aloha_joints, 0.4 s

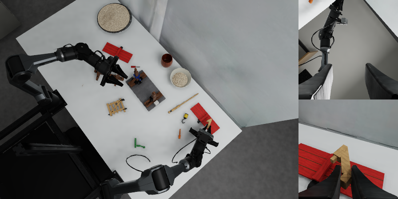R joints -21 137 -86 -66 -39 38, 587 -389 64, 87 30 -38, 34 -94 4, 13. L joints -10 95 -67 -87 59 -29, 363 45 294, 32 -92 -21, 76 12 64, 39. Camera 259 -277 1132, 16 20 -97, 77 -64 0
[-0.167, 1.658, -1.168, -1.520, 1.034, -0.501, 0.39, -0.373, 2.398, -1.500, -1.148, -0.688, 0.665, 0.13]

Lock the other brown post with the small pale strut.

[-0.165, 1.659, -1.159, -1.521, 1.042, -0.495, 0.39, -0.288, 2.274, -1.461, -1.160, -0.629, 0.513, 0.00]
